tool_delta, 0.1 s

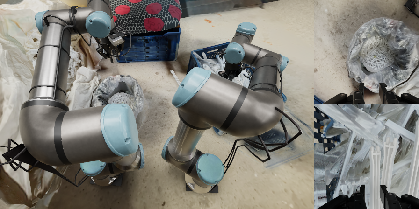R 389 753 605, 5 99 -13, 94 -1 33, 30. L -207 603 631, -1 100 0, -79 0 -61, 30. Camera 953, 0 85 52, 100 0 0

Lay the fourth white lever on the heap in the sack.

R498500492500499500499 L500500500500500500501
